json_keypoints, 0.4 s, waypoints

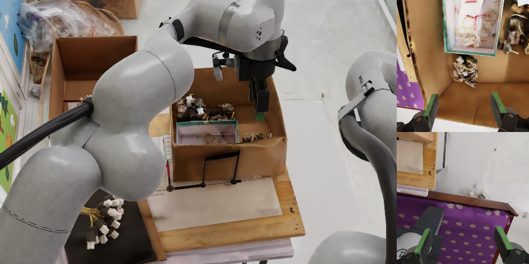R 360 -440 292, 1 3 -100, 30 -95 -2, 85. L 566 -205 175, -25 -2 -97, 97 8 -25, 74. Camera -183 -49 1120, 58 -1 -81, -1 -100 0
{"right": {"points": [359.0, -443.2, 412.4, 343.9, -389.8, 293.7, 375.9, -490.3, 291.3]}, "left": {"points": [596.2, -202.3, 290.8, 611.5, -201.1, 162.9, 521.0, -208.1, 186.4]}}

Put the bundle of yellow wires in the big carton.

{"right": {"points": [359.3, -443.4, 412.4, 344.2, -390.1, 293.7, 376.1, -490.3, 291.3]}, "left": {"points": [583.7, -178.0, 328.7, 600.6, -178.0, 201.0, 509.5, -182.3, 223.5]}}
